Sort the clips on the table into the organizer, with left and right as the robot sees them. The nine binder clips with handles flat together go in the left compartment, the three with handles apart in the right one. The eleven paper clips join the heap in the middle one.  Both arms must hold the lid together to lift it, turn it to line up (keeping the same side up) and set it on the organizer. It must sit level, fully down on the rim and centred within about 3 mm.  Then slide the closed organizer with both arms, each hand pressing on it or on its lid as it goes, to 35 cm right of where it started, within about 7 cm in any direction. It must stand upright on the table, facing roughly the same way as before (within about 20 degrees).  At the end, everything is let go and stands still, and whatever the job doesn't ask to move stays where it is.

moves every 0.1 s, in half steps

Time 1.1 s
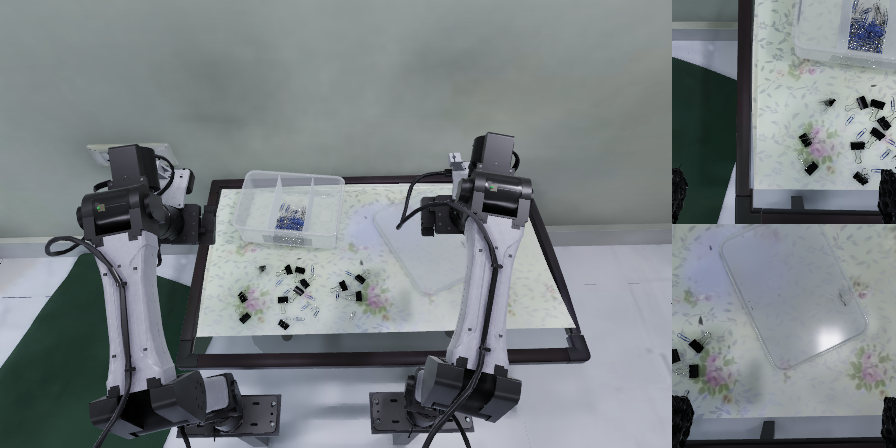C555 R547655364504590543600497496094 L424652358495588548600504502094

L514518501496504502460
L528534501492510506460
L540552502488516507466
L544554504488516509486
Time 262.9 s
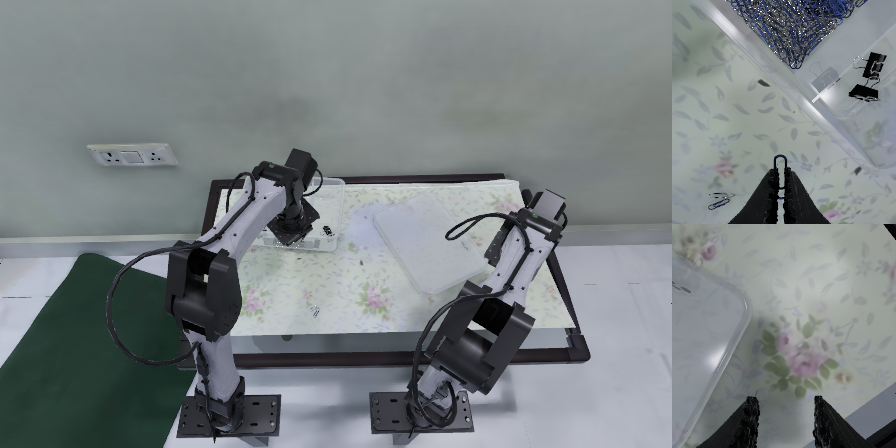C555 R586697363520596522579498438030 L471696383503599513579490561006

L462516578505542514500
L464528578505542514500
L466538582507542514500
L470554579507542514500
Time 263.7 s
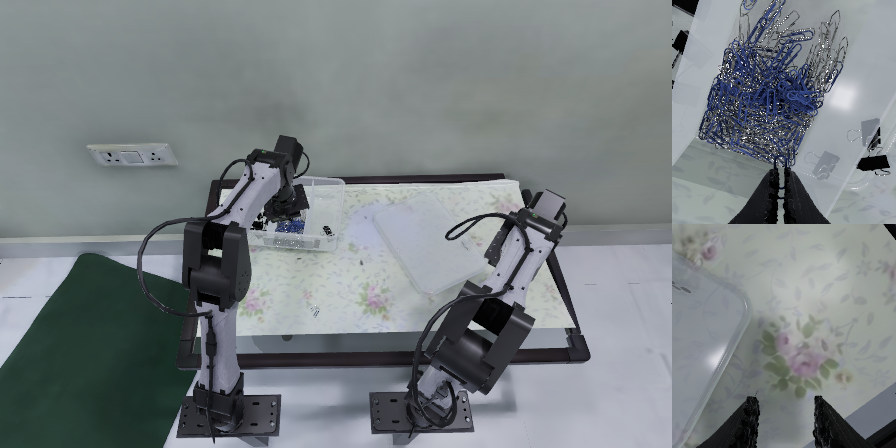C555 R586697363520596522579498438030 L464706402501598519596493527006

L488580549510514506500
L488580533506506506500
L489574525504502504500
L491558522504500504514
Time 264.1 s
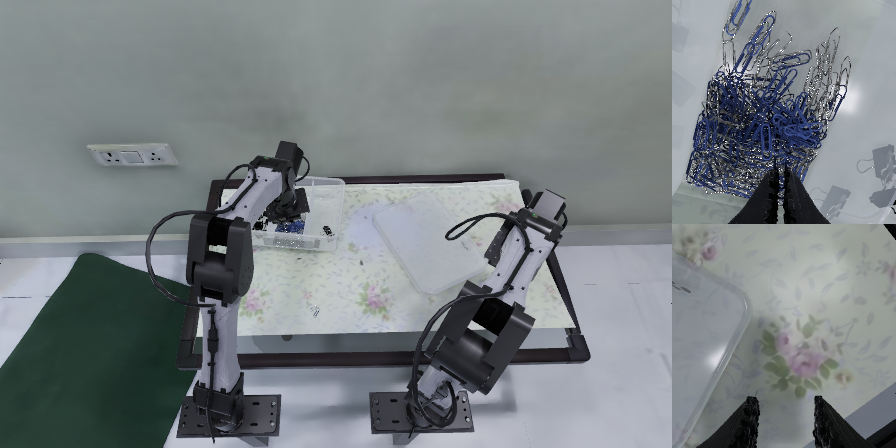C555 R586697363520596522579498438030 L463712405502598520597494522006

L489546520504498504508
L489536516
L488534509
L488514503
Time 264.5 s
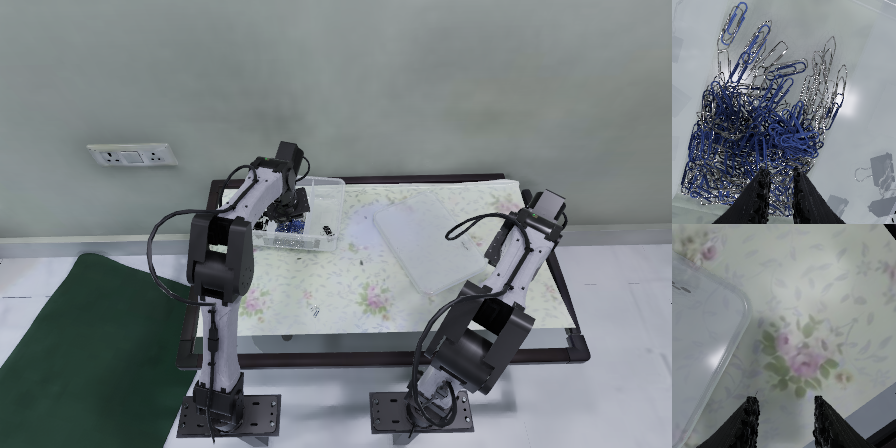C555 R586697363520596522579498438030 L464713406502598522597493522014

L488494497
L489470487500510504500
L491448480502522502500
L496428468506532500500
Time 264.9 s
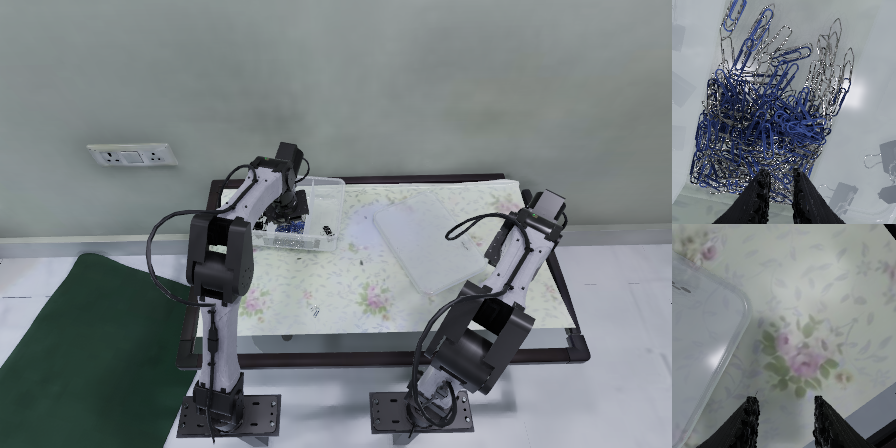C555 R586697363520596522579498438030 L463712404501598519599495516014

L500410460512540497500
L507416446512544493520
L509440430508546492520
L514470421504546494511
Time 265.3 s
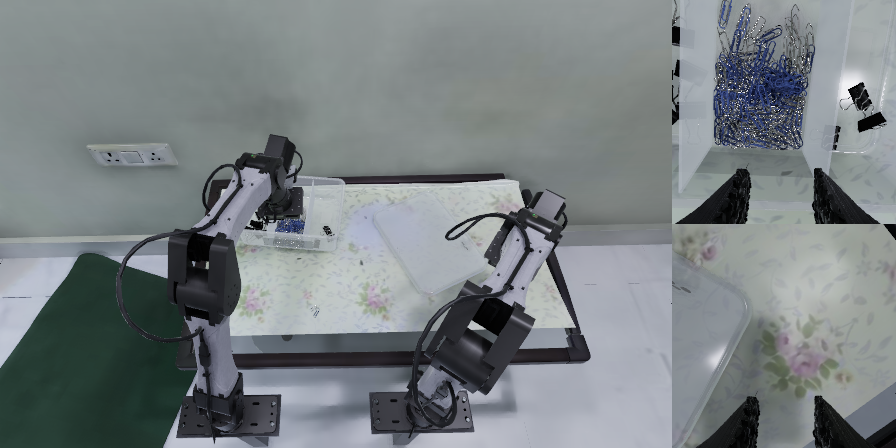C555 R586697363520596522579498438030 L463699398507596526600493499033

L518486417502546494500
L524496417506548492500
L528496419510548490500
L534500426515550489500
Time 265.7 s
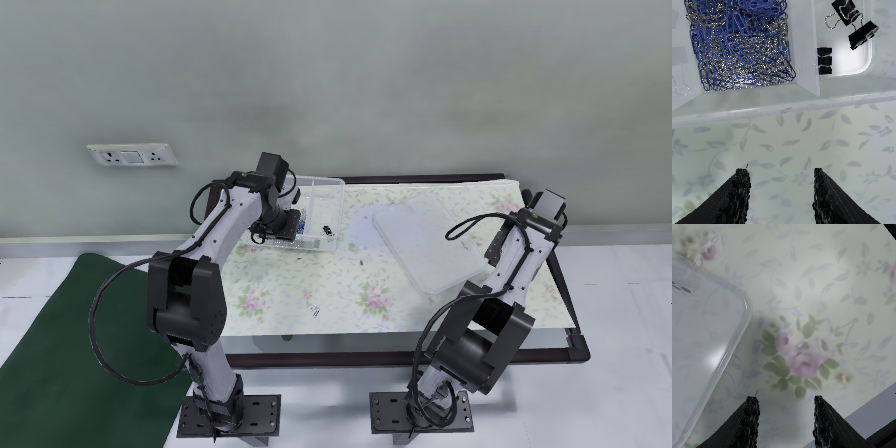C555 R586697363520596522579498438030 L462698381513597521597492476033

L541502434521550487500
L541508440523548487500
L541514440523548487500
L543516444525548487500
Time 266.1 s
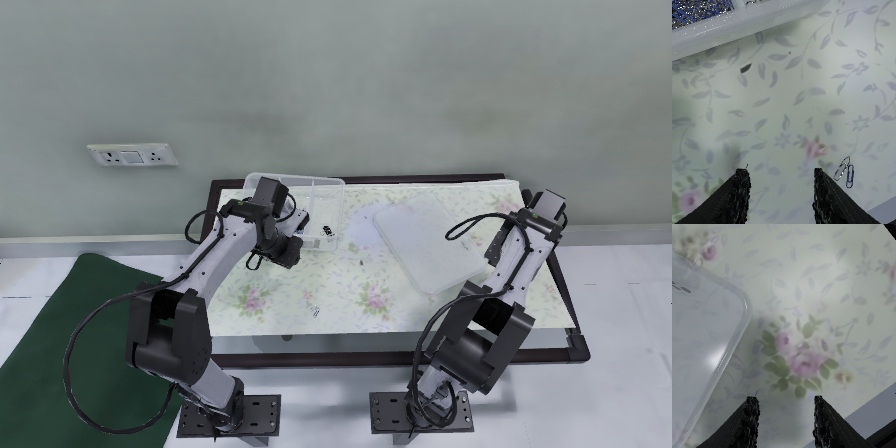C555 R586697363520596522579498438030 L465700368521595522588492454033

L543520446527548487500
L543524446527548487500
L543524448527546485500
L542526450529546485500
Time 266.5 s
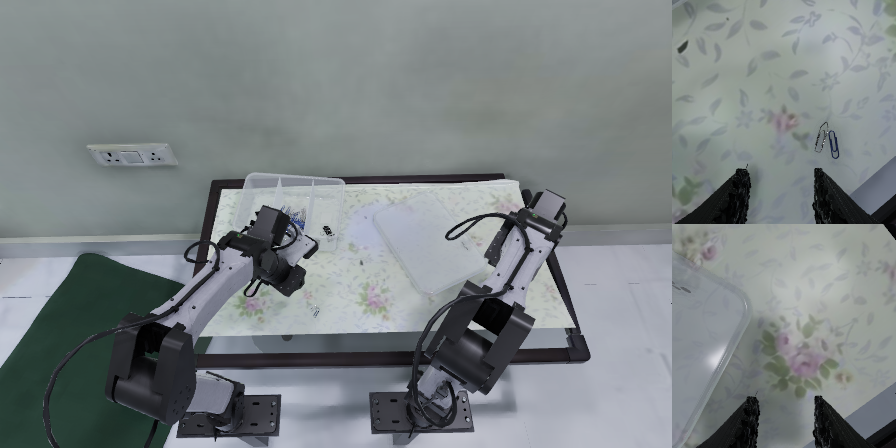C555 R586697363520596522579498438030 L467704358527593524578493437033

L542528454529544485500
L535518474525534487500
L535516482523530487500
L533514488523526487500
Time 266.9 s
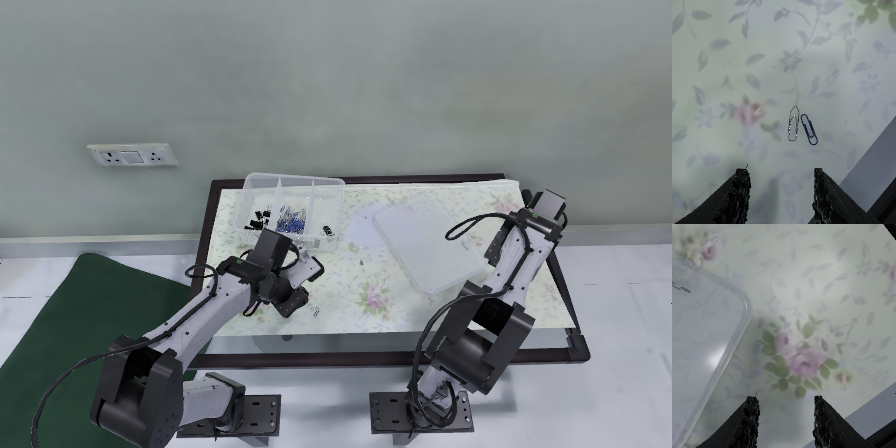C555 R586697363520596522579498438030 L470710349534591526564498423033

L531518481521526487500
L529514483517522487500
L526506495515516487500
L528506501513512489500
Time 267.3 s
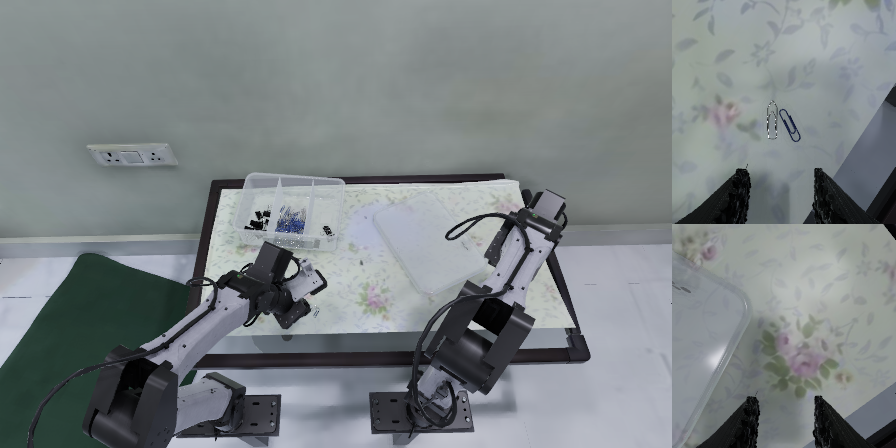C555 R586697363520596522579498438030 L471713346537589527557501418033

L526510505511510488500
L526514505511508488500
L522518505508508490500
L524518505508508490500
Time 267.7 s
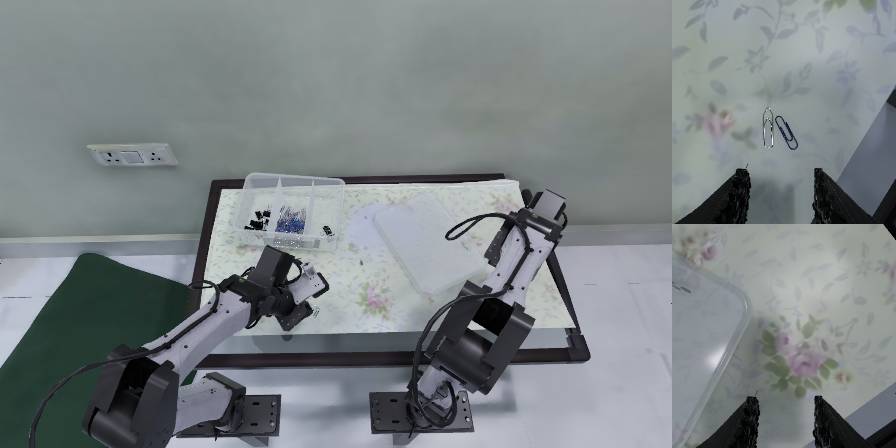C555 R586697363520596522579498438030 L473714346539588528555502417033

L524520505506508490500
L522518505504506490500
L518514503504504492500
L518508503504504492500
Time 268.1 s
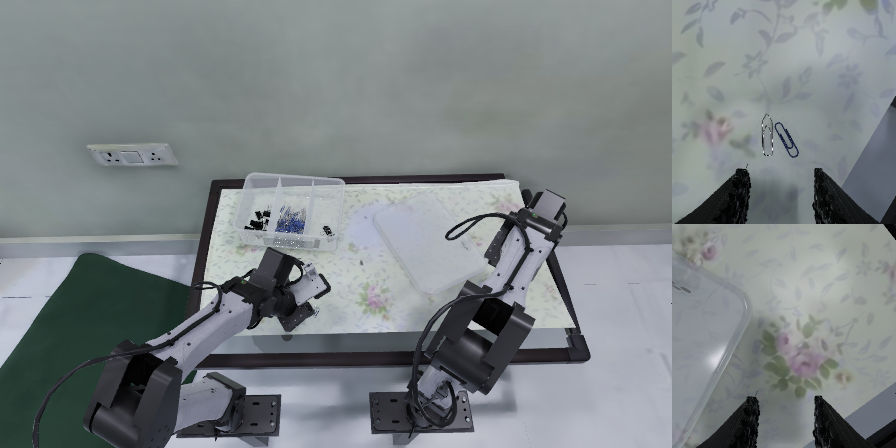C555 R586697363520596522579498438030 L473716346540587529554503416033

L516508501502504492500
L514508503502504492500
L512508503502504492500
L512506501502502494500
